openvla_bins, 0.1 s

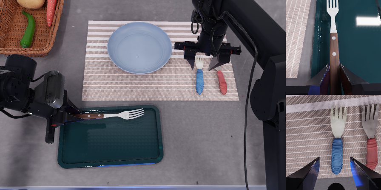R 166 -80 780, -4 54 84, 100 9 -1, 46. L -165 55 710, 68 30 67, 7 88 -47, 15. Camera 699, 3 -47 -88

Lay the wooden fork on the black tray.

128 128 128 128 128 128 134 127 129 129 128 127 128 0
